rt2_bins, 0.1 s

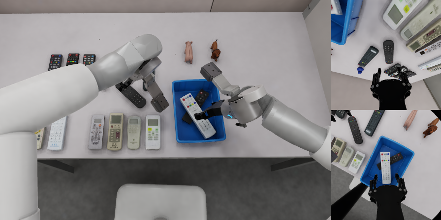R 425 -179 121, 31 24 -92, 52 -86 -5, 68. L 545 79 105, 25 23 -94, -68 73 0, 60. Camera 148 -5 849, 36 -5 -93, -4 -100 3

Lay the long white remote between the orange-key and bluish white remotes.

0 128 128 128 128 128 128 17 128 129 122 128 128 128 46
